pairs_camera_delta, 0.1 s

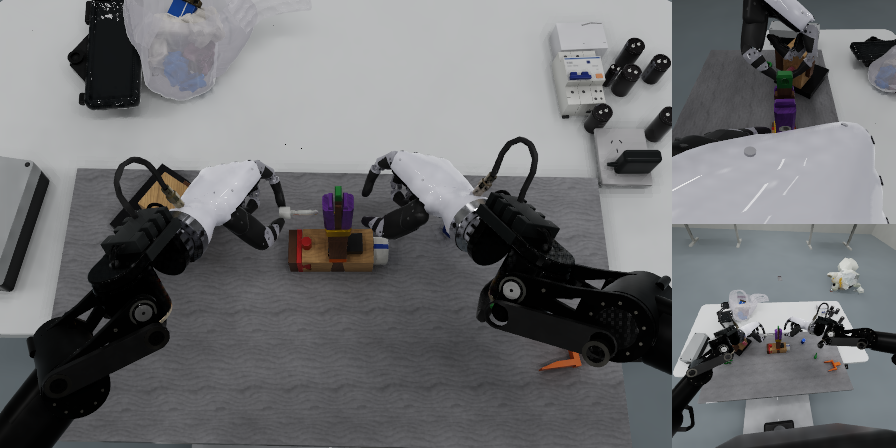R 36 -21 821, -87 17 47, 2 -93 36, 28, tips -56 113 185, -63 166 204, -63 120 151, -83 124 141, -103 129 132. L -66 -14 842, 76 24 60, 0 -93 37, 12, tips 37 119 187, 39 169 197, 43 127 147, 64 131 139, 85 135 132. Camera 977, 0 -36 -93

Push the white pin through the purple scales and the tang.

R: position x=-8 y=+4 z=+11 rotation rx=+0.0 ry=+0.0 rz=-0.1 grip=+5 thumb thumb_x=+0 thumb_y=+0 thumb_z=+0 index index_x=+0 index_y=+0 index_z=+0 middle middle_x=+0 middle_y=+0 middle_z=+0 | L: position x=+0 y=+0 z=+0 rotation rx=-0.1 ry=+0.0 rz=+0.0 grip=-12 thumb thumb_x=+0 thumb_y=+0 thumb_z=+0 middle middle_x=+0 middle_y=+0 middle_z=+0
